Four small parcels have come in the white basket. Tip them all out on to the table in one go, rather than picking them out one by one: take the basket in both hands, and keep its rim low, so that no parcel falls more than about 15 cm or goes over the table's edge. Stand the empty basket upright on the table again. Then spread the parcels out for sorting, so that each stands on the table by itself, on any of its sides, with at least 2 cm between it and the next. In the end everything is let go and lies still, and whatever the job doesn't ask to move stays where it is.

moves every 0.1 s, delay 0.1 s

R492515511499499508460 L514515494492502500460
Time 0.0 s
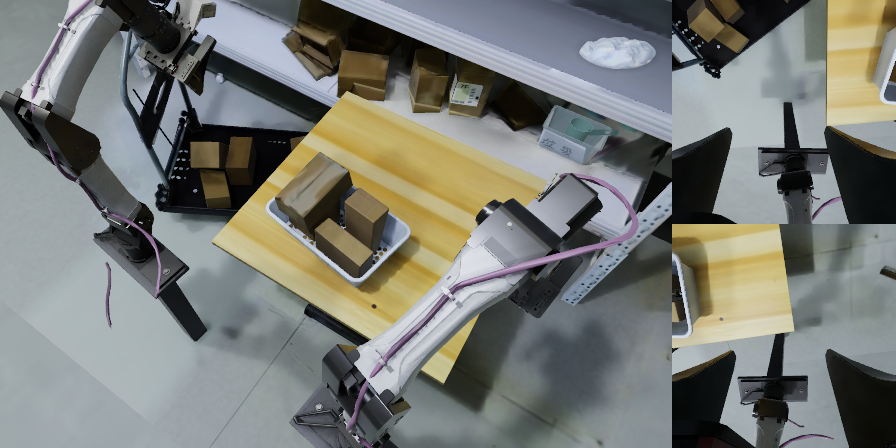C558 R563671328530588537575502434087 L424671442528589536579500439087

R484530522497498515460 L527530489485503500460
R474544535496496522464 L543543484477505500465
R469549544497496527485 L553547481474506499486
R466547547499497528492 L557547478473506497492
R465546549500498528500 L558546476473505496500
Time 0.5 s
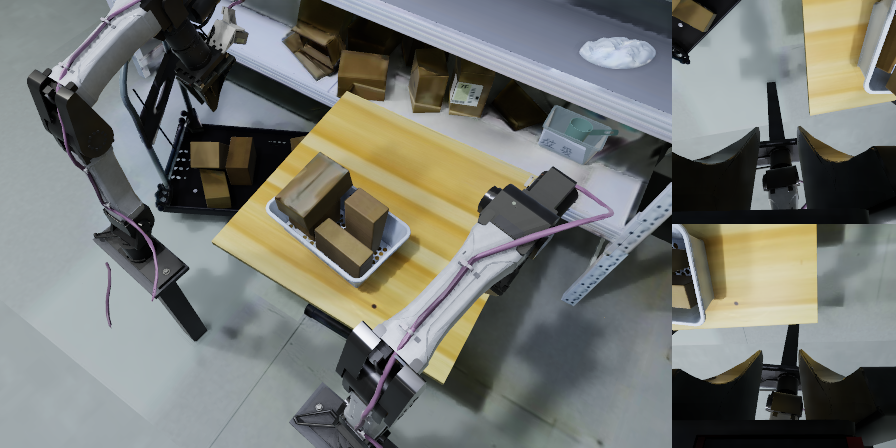C558 R556685337508595530577513438034 L436686438525596512574488434034

R462545548500498529500 L560542476473505495500
R461545548499498530500 L563538477473505494500
R462541547500498529500 L562535478474505493500
R464537547500498527500 L562530480476505492500
R467528545502498524500 L557523481478504492500
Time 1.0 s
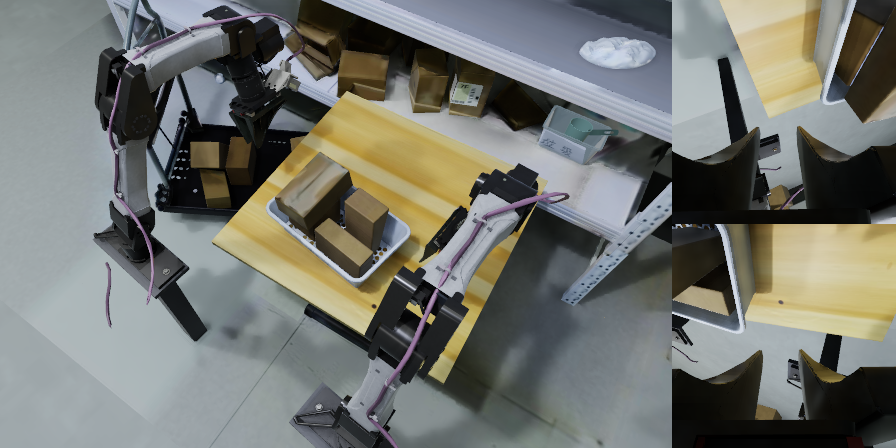C558 R543706354472593523571536440034 L458707429523594474569465436034

R471521545504498521500 L552520480479503493500
R479512540505499516500 L541514483483502494500
R483506534506500513500 L533508486487502494500
R489500521505501508500 L521499493492501495500
R494496511504501505500 L511494497496500495500
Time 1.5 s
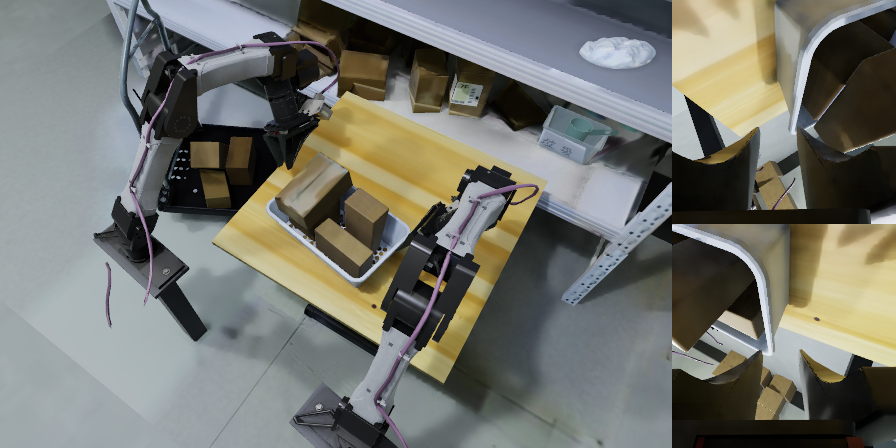C558 R534717365451585519563550441034 L473718423523585453565450442034

R497493508504501503500 L507493499498499495500
R498494508503500502500 L506493500499499496500
R498494507503500502500 L506493499499500496500
R499495508503500502500 L506493499499500497500
R499495509504501501500 L506493500499500496500
R499495509504501501500 L506493500499499496500
R499495508503500502500 L506493500499500496500
R498494507503500502500 L506493500499500496500
R499495508503500502500 L506493500499500496500
R499495509504501501500 L506493500499500496500
R499495509504501501500 L506493500499500496500
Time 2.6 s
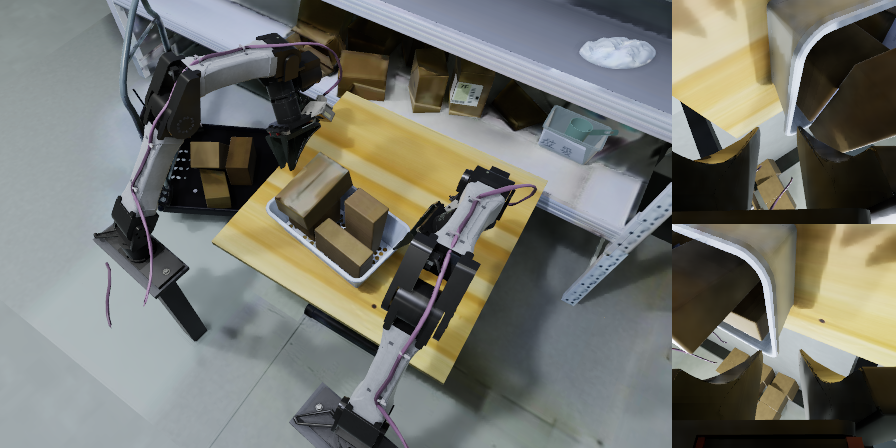C558 R534717366450584520562551441034 L474718423524584451564448443034

R498495508503500502500 L506494500500500497500
R498495507503500502500 L504496500
R499495508503500502500 L502498500
R499495508503501501500
R499495509504501501500
R499495508503500502500
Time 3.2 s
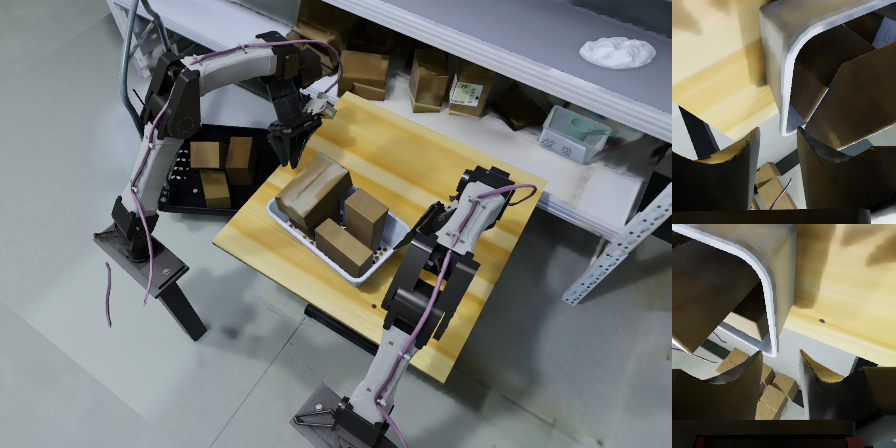C558 R534717366450584520562551441034 L475717423526583451563447444034

R498495507503500502500
R499495508504500501500
R499495509504501501500
R491500510503501502500 L502506492
R484506513503501503500 L505512485499500500500
R476516513502501504500 L507522477
R472522512501501504500 L507526473
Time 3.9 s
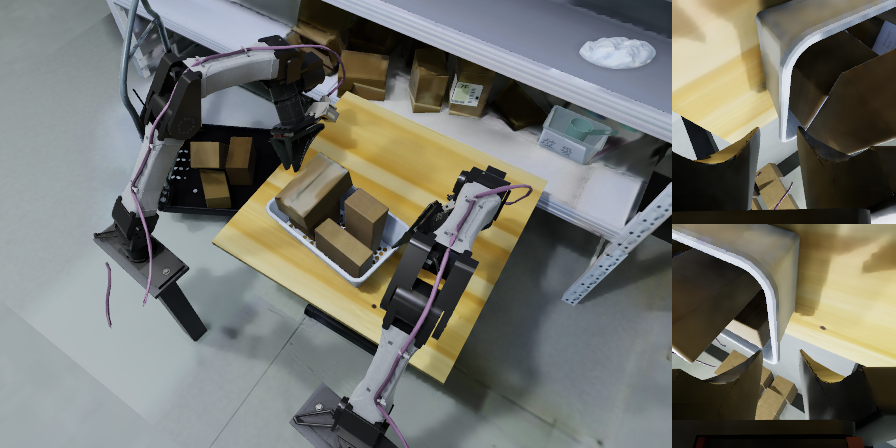C558 R532720368450584522563552442034 L477720421526583451562446443034

R475520510500502504492 L504520477498498501490
R480515508500502504492 L502512482499497501490
R489507505500502503495 L500503493500497500494
R496503503501502502500 L499498499501498500500
R498500503502501501473 L499495501502499499476
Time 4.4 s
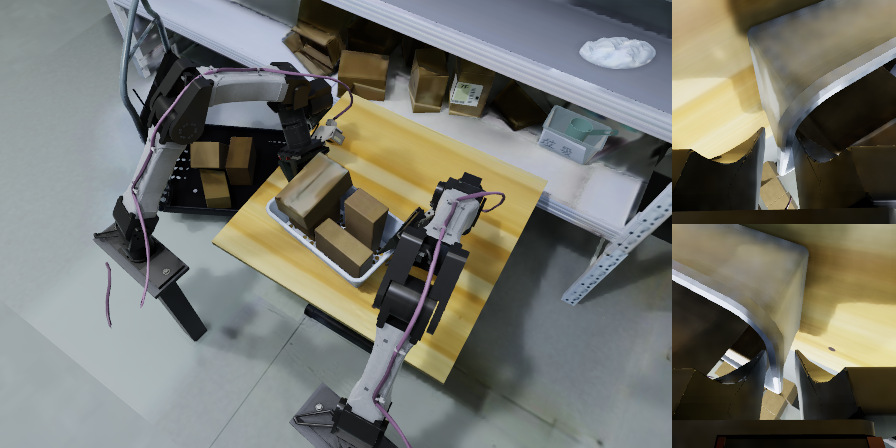C558 R526728370450584521562552442027 L479730414525582449563446444024

R498499503502501502473 L499495501502499499476
R498498502501501501486 L498496501502498500486
R498498503502500502486 L499495501501498499486
R498498503502500502486 L499496501501498499486
R498498503 L499496500
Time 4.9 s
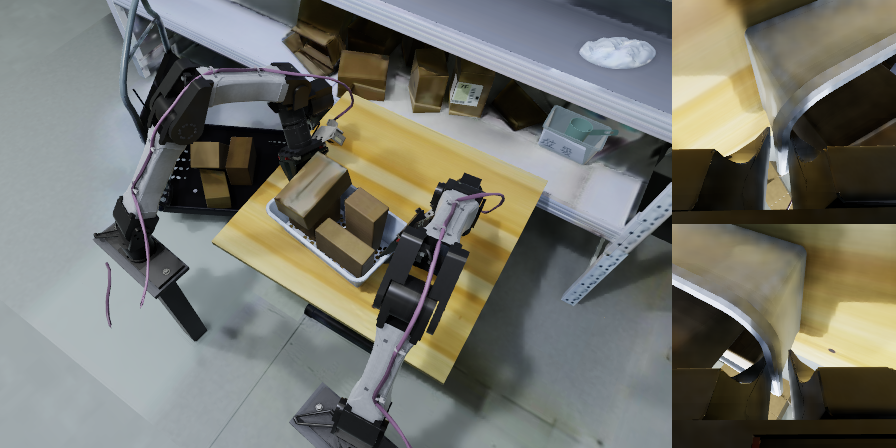C558 R526729370450584521562552441014 L480730414525583449562446442015

R498498503 L499495500
R498498503 L499495500
R498498503 L499496500
R498498503 L499495500
R498498502 L499495500
R498498502 L499495500
R498498502 L499496500
R498498502 L499495501
R498498502 L499496500
R498498502 L499496500
R498498502 L499496500
R498498502 L499496500
R502485504504500500490 L502484503502497498490
R507472506506500499490 L506472507503497497490
R513469514506499496490 L512470516505498496490
R521468523507499493490 L518470525506498493490
R530474535510498491490 L526477536509498490490
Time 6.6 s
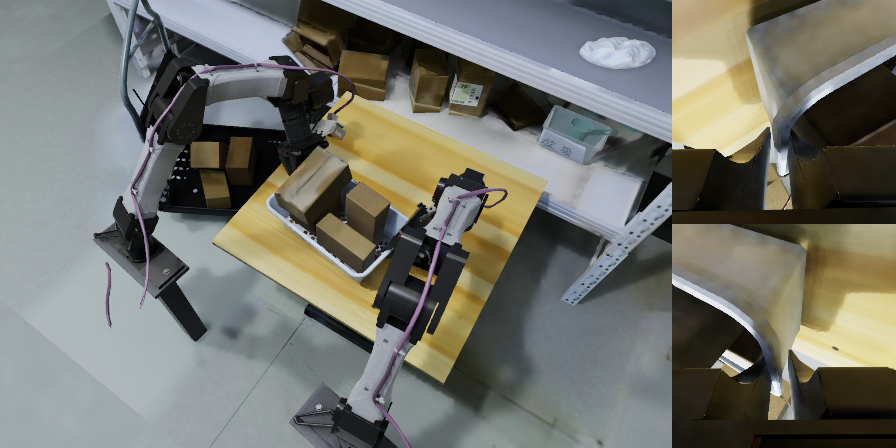C558 R527724373451584524563553443014 L481724416525585453562449441014

R534482542510498490490 L530485543508498489490
R542489551512498488490 L537493552510498487490
R547490557513499485490 L543496559512499485490
R550488562519499481490 L547494564518499480490
R550486563523499477490 L548492565522500476490
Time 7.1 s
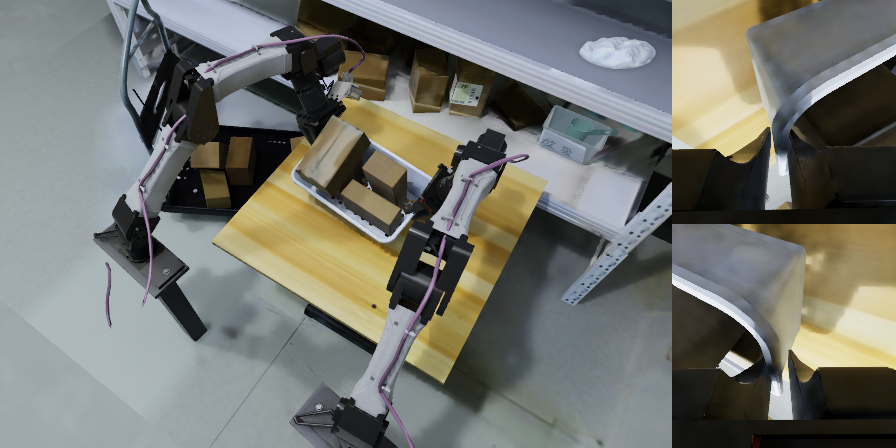C558 R543719395463584539573552456014 L495718437540587471556452433014

R546485559524499476490 L545490562524500475490
R542485555524499477490 L542490559523501476490
R535490544522499479490 L533494549521501479490
R529495536520499480490 L527498541520501480490
R517501523519498481490 L515504527519501482490
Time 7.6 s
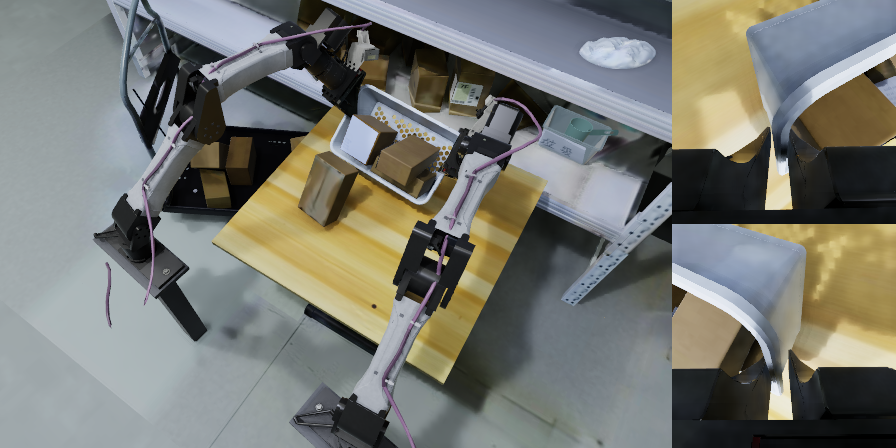C558 R563716421490571570589538474014 L514716462569573503542464417014

R507496516520497481490 L506497519521500481490
R500500500500500500490 L500500500500500500490
R500500500500500500490 L500500500500500500490
R503496506503501499490 L502495500
R506498506504501496490 L506500504503501496490
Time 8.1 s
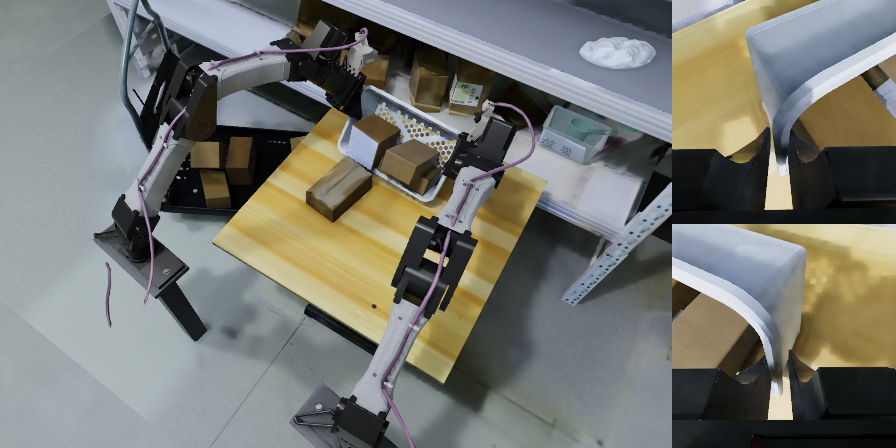C558 R566721426495560580592533481014 L517719467575565513540471413014

L500503496
R501497500 L501498497
R501497500 L501497497
R501497500 L501497497
R499490498502498494490 L500493493502501493490
R497484496504496490490 L499488488505500488490
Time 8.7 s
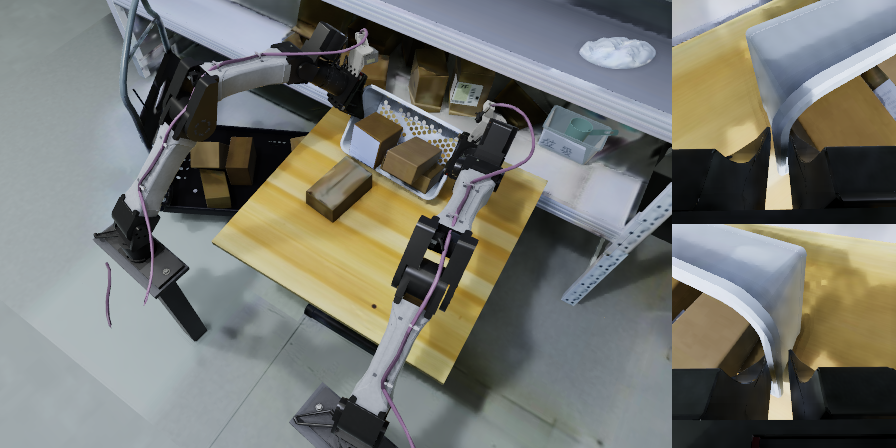C558 R567721427496558581593532482014 L518720468576564515540472413014

R501481489510497485490 L499485485513501485490
R505479484515500481490 L501480485519502483490
R504478478520502479490 L500476482523502482490
R501474474522502478490 L498471478526502481490
R498474472523502477490 L496470475527502480490
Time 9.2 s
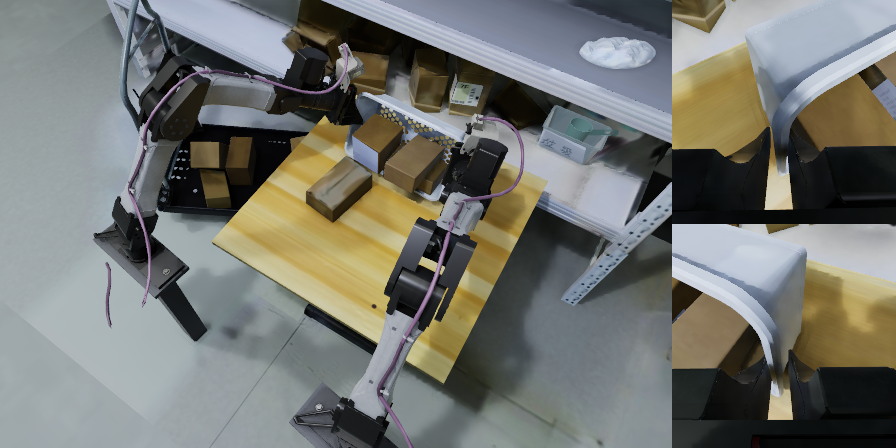C558 R567720424504539592598516489014 L517720464587541527537483408014

R497476471523502477490 L495472474527502480490
R497490474520502479490 L495485477525502482490
R498504478517502481490 L496499479523502485490
R502507485515502483490 L500502486520502487490
R505515491512501486490 L505510491517501489490
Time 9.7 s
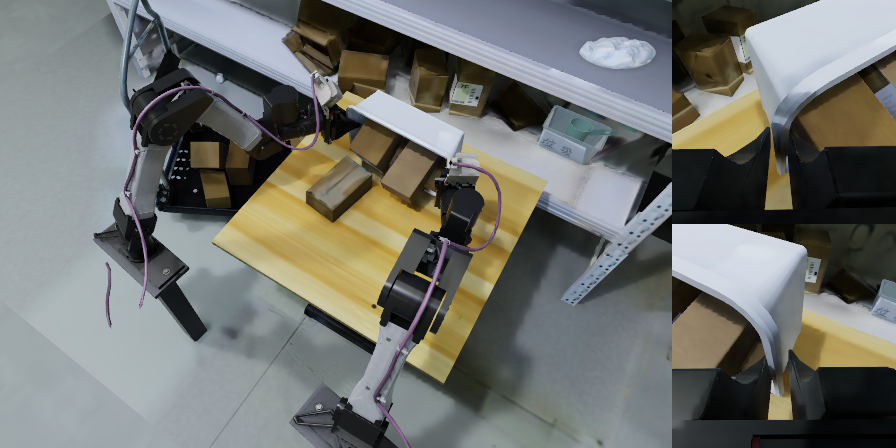C558 R564713415510503599599492490014 L514713456594505535535506406014

R511516502509501488490 L512510500514501492490
R516509510508500489490 L518503506512501492490
R520502515508501490490 L521497513512502492490
R522494518509501489490 L522490517513502491490
R521495520507502490490 L523491519511503493490
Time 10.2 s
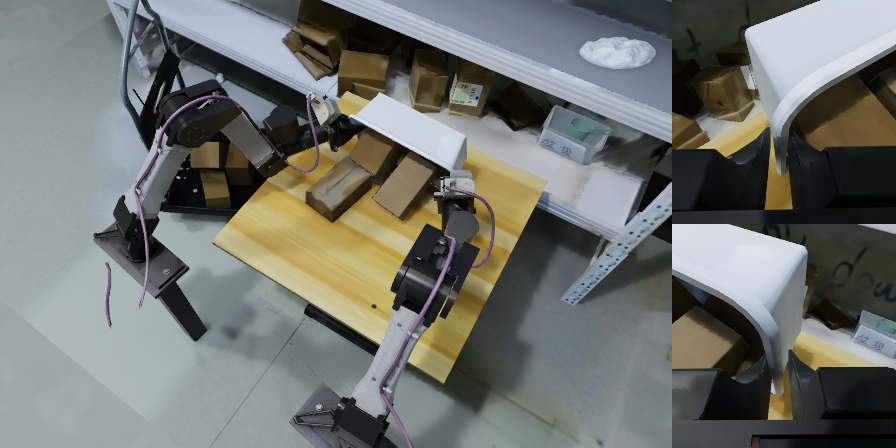C558 R568716417509482598597479488014 L518715457593483534537519409014

R521498521505502492490 L524494519509503495490
R522496521503502494490 L524492519508503497490
R523494521502502495490 L524489519507503497490
R521470519502502495490 L522465516505503497490
R518449516502502496490 L520444513504504497490
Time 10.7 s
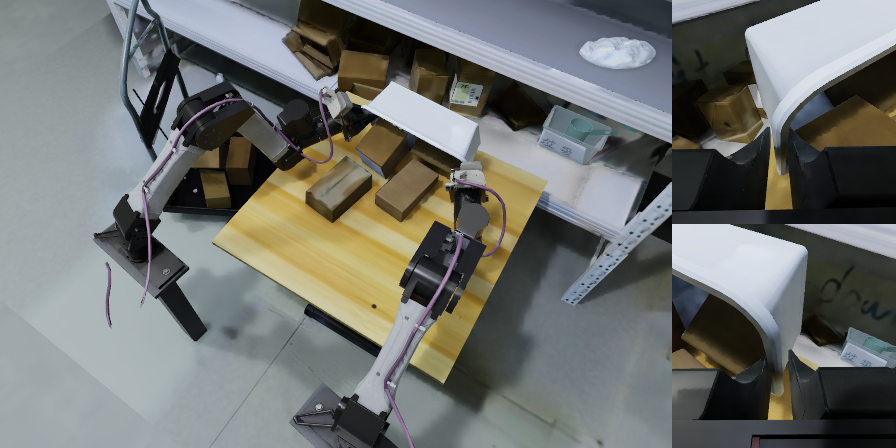C558 R576714424508476597596475485014 L526714465592477532537523410014

R516428509500502500490 L516424506501502499490
R514403502500502501490 L513399499499501498490
R511378494498501503490 L510375491497500499490
R509369488496500505490 L507367487495499500490
R506410489499501501490 L504408489499499498490
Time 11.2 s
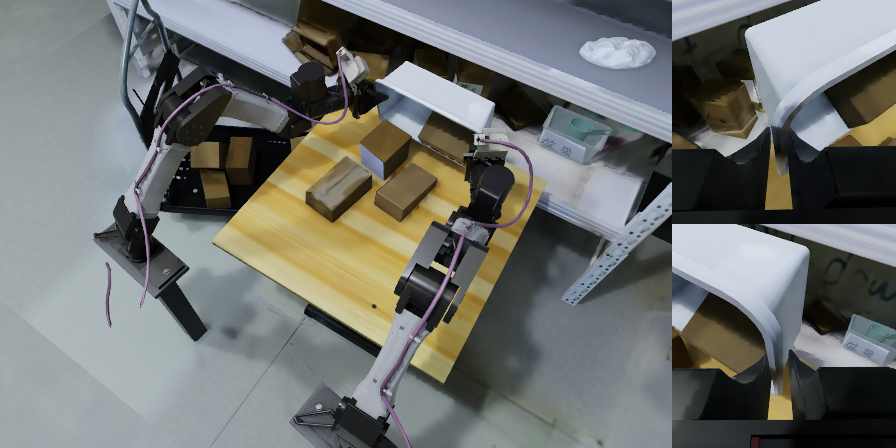C558 R581699427511496599598485489015 L531699467594497534535512407014

R504455494504502497490 L502454494504500495490
R503492499502502499490 L502490499503500497490
R505506500 L503502500
R505506500 L503502501
R505506500 L503502501
R504506501 L503502500
R504506501 L503502501
R504506501 L503502500
R505506500 L503502500
R505506500 L503502501
R504506500 L503502501
R504506501 L503502500
R504506500 L503502500
R504506500 L503502501
R504505500 L503502500
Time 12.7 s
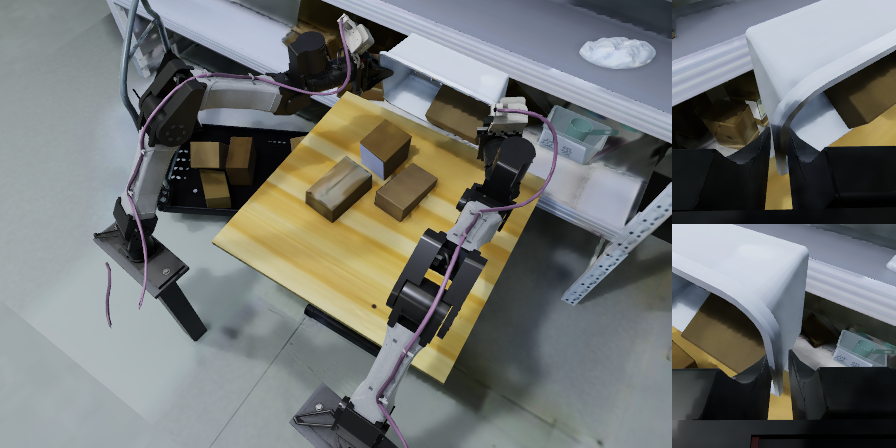C558 R581682425510494599598485489014 L532682465594495535535512407014

R504506500 L503502500
R509512496 L510499497503500499490
R515519492499502503490 L516495494505500498490
R527527483502502502490 L529502485508500497490
R537531476504502500490 L539506477510500496490
R544539470506502500490 L546512471512500495490
R547544469507501500490 L549517469513500495490
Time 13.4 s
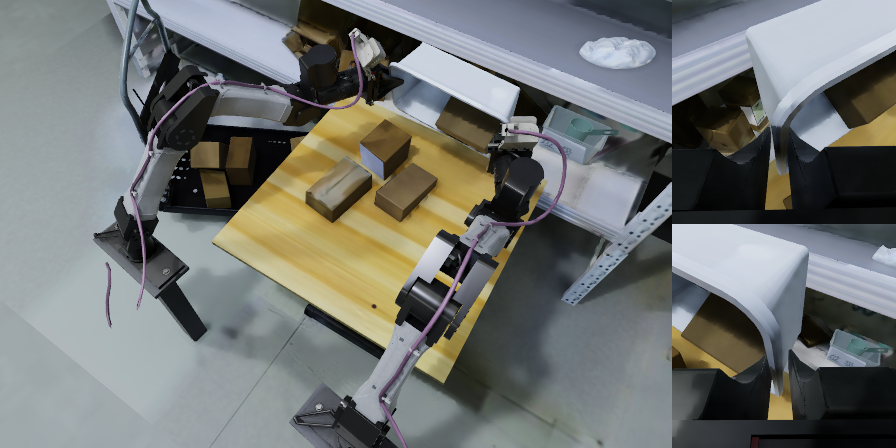C558 R589688419510487599598484488014 L539686460594491534535518408014

R546539472510502498505 L547519470514500495490
R544532475511502497500 L543519472514500495490
R534527478512502496500 L533514475515501494490
R527521482513502496500 L525509478516501493490
R517511483508506496500 L513508478518502493490
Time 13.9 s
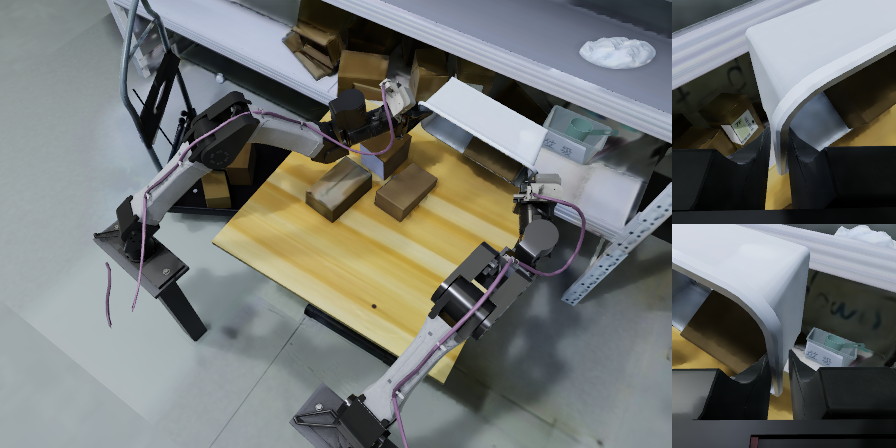C558 R604704408509470595597480484015 L555697448593481531536531412014

R510505482502510496500 L505511476520504493490
R502496485498511495500 L498503476521504491490
R498489488497512494490 L495502476521505492490
R500473490500513491490 L496496479518505493490
R504466490501513491490 L496491481517505494490
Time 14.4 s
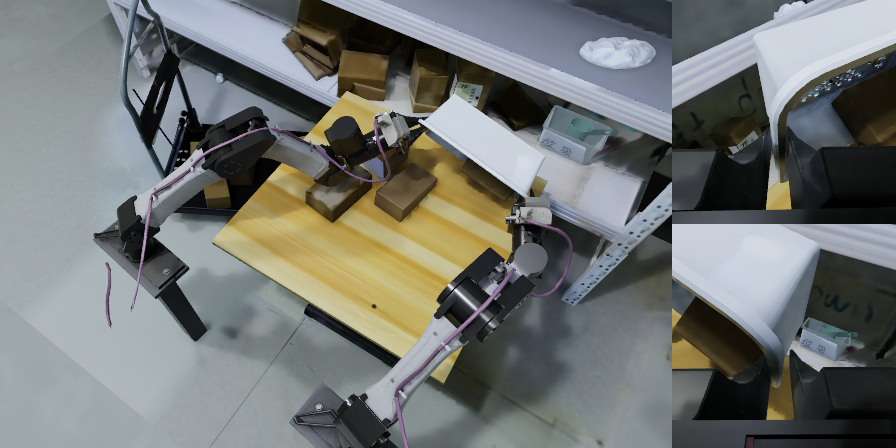C558 R603712402512471595595475480016 L555699442589463525540541418013

R508478494502510494490 L498493488514503496490
R511491497501508497490 L500497493510501498490
R512496498501507499490 L502502495508501500490
R512496498501507499490 L503503495507501500490
R512496498501507499490 L503503495507501500490
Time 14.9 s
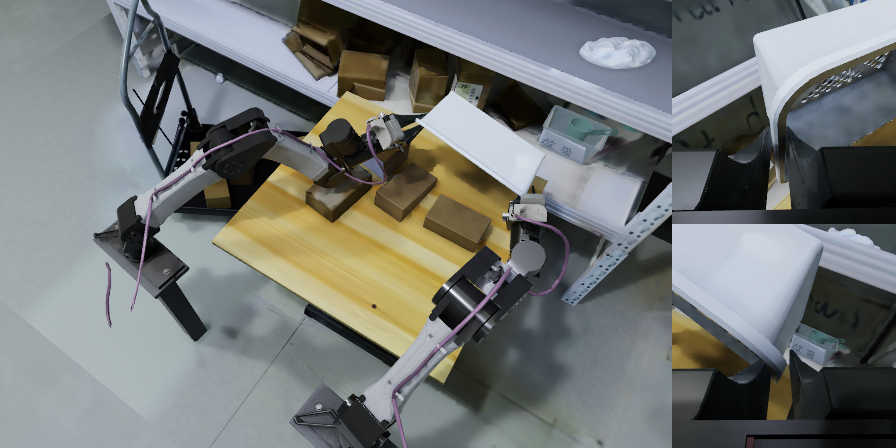C558 R602707401514469594593470477016 L553695440587456521542544421013

R512496498501507499490 L503504495507501500490
R512496498501507499490 L503503495507501500490
R512496498501507500490 L503503496507501500490
R510496498501506499490 L503503495507501501490
R509496499501505499490 L503503495507501501490
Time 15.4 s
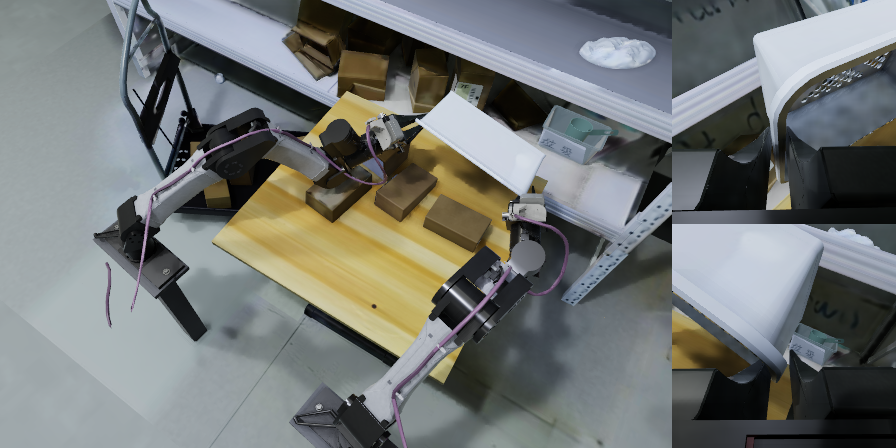C558 R602707401514470594592470477016 L553695440587455521542545421013

R509496499501505500490 L503503495507502500490
R509496499501505500490 L503503495506502500490
R509496499501505500490 L503503495506502501490
R509496499501505500490 L503503495506502501490
R509496499501505500490 L503503494506502501490
R508495499501505500490 L504503494506502500490
R507495498501504499490 L503503494506502500490
R507494498502503499490 L503503494505502500490
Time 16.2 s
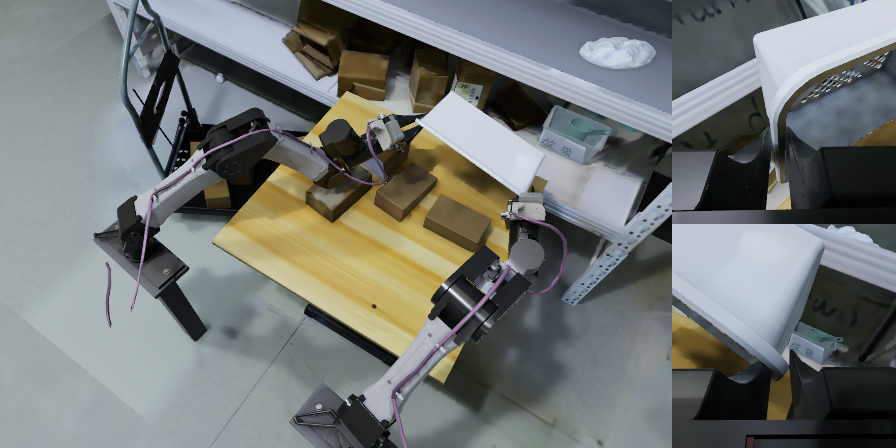C558 R602708401515470594592470476016 L553694440587455521542546422013

R507494497502503499490 L503503494505502500490
R507494497502503499490 L503504495505502500490
R500491489494502504490 L499497489495501505490
R492488480486500508490 L494491483485501509490
R483474470481499511490 L486478475478500513490
R477446465483498509490 L480454471477499512490
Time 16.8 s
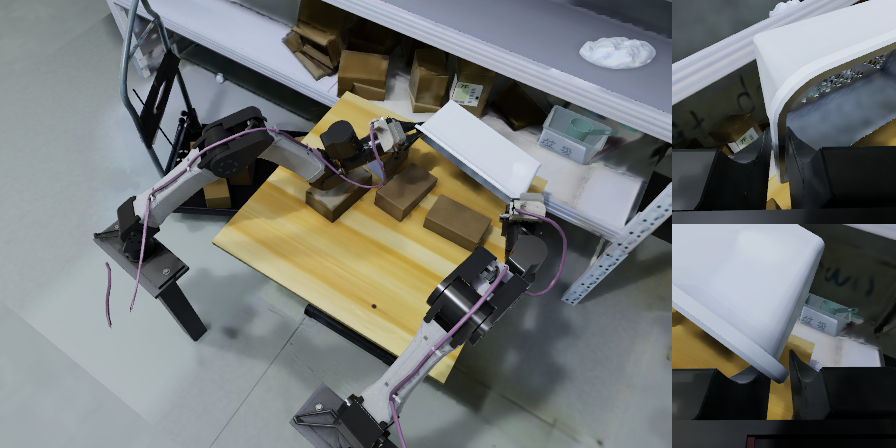C558 R600715399519490598596480479016 L552701439592470527538540416013

R478429464485497506490 L476449469477499511490
R479427467486497505490 L474456469477498510490
R478445467485497507490 L474470469476498511490
R478458468484496508490 L475478470475498512490
R478466467483497509490 L475481470475497512490
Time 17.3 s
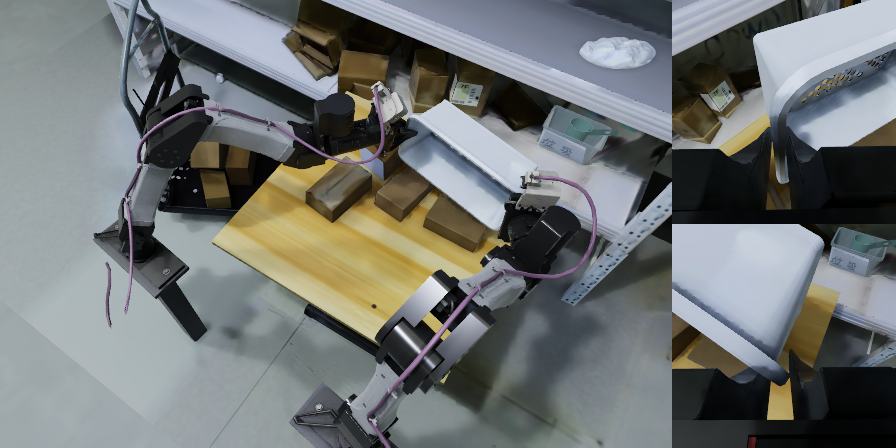C558 R588703383514530594599499485016 L542691426594506534533517407013

R480469467483498508490 L476478470475497510490
R482471467485498508490 L478477468476498510490
R483474469485498508490 L478478467476499509490
R483479469485498510490 L477481466475498510490
R483484469484498511490 L477484465474498510490
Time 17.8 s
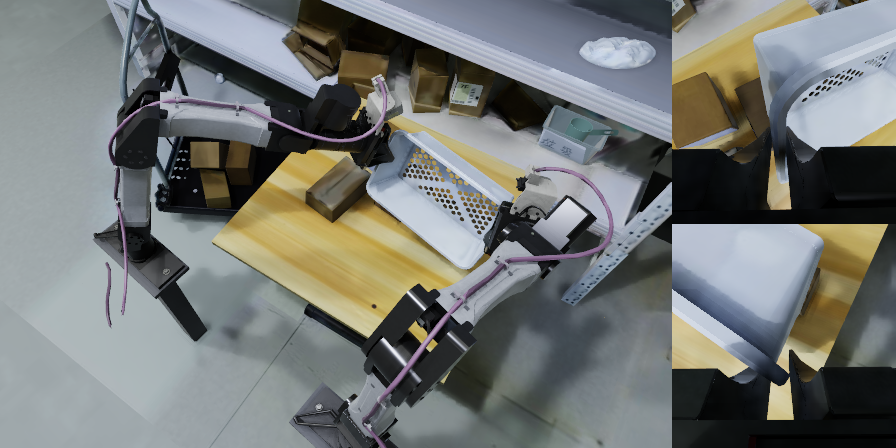C558 R574702366497566575596523484015 L529695411585545527535491407012

R483488471484498512490 L477491464474498512490
R484494473484498513490 L476499465473497514490
R485502476484498514490 L478509467473496515490
R487507478484499514490 L482517470473496516490
R490517481483500515490 L485526475472496517490
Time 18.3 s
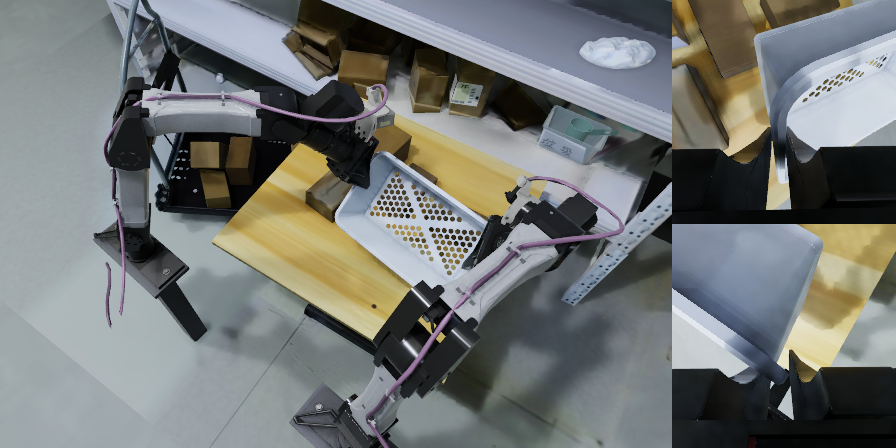C558 R561702350475583549588541475015 L516698396568572509543469415012

R491526482481501516490 L488534479472496518490
R491534485480502518490 L490541482471496519490
R490539486479502519490 L491544484471497521490
R488543486478503520490 L491546485472497520490
R485547484477503520490 L491548486473497520490
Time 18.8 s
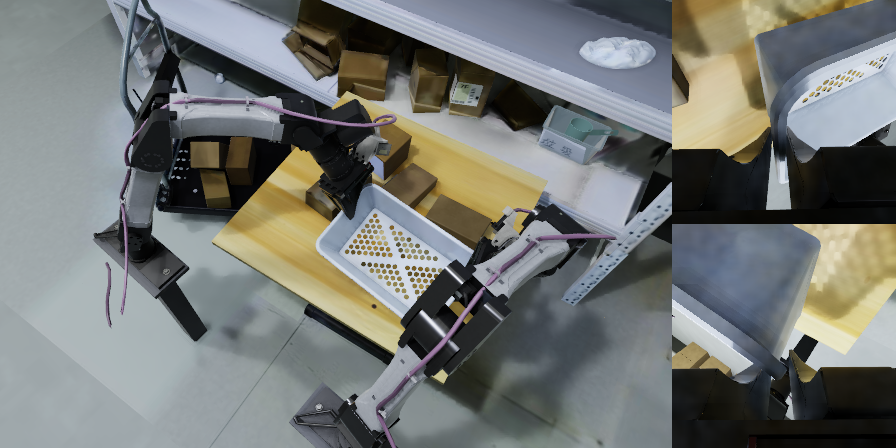C558 R554715341451584522575554461015 L508714386545587483557457430012

R488543489484502514490 L491547491480499515490
R492539493490501508490 L492545495486500511490
R497528498495500503490 L494535500491501506490
R498522499497499502490 L495529502493501505490
R500516501499499502490 L498519502496501503490
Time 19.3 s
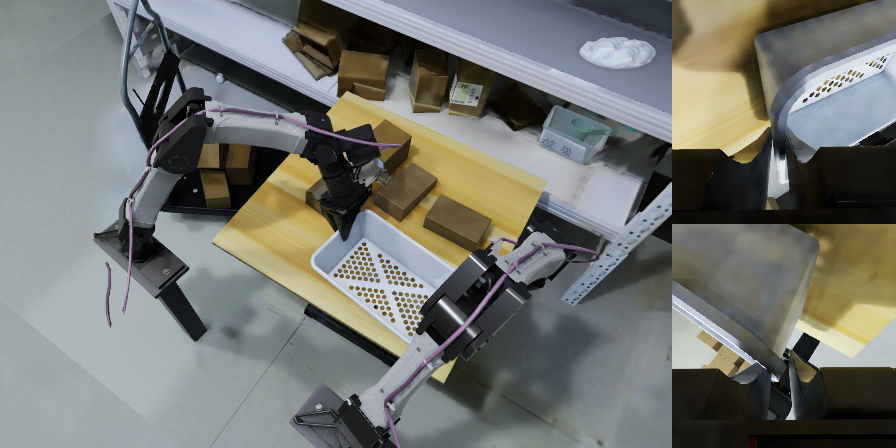C558 R552727337439579508566556450015 L505728382532589467563454438012

R502512502501499501490 L500514502497500502490
R502512502501499501531 L500514503498500502534
R501512502501499501531 L500514503498500503534
R500510502500500501522 L498514503499500503526
R499506503 L498515503500500504500
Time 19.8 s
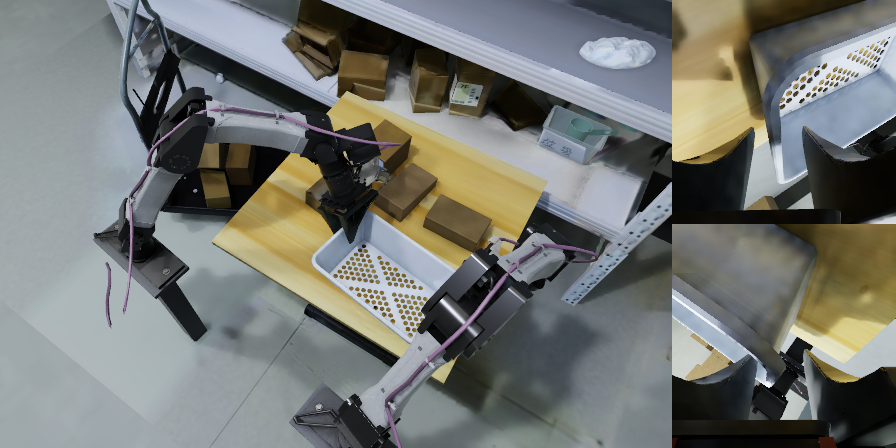C558 R553729338440579508568556453044 L506728382533587465563451439044

R498505503499503501500 L497515503500500504500
R498505503498504502500 L498515504500500504500
R498504503498504502500 L498515504500500504500
R498504503498504502500 L498515504500500504500
R498504503498504502500 L498515504500500504500
R498504503498504502500 L498515504500500504500
